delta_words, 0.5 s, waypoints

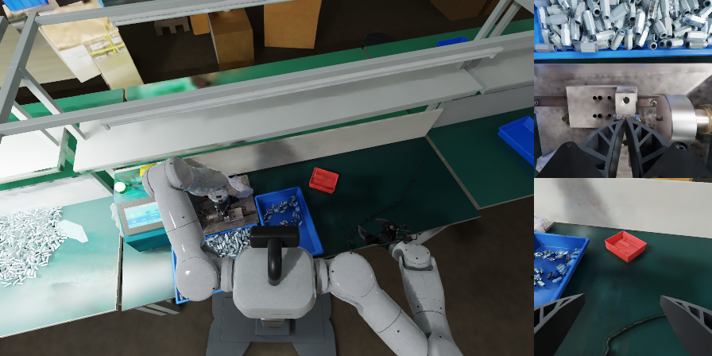R 421 1093 423, -32 56 76, 93 1 38, 80. L -215 1206 545, 0 100 0, -97 0 -25, 10. Camera 1314, -1 85 52, 100 1 0

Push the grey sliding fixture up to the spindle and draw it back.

L up 5 near 1 ccw 45 open 62
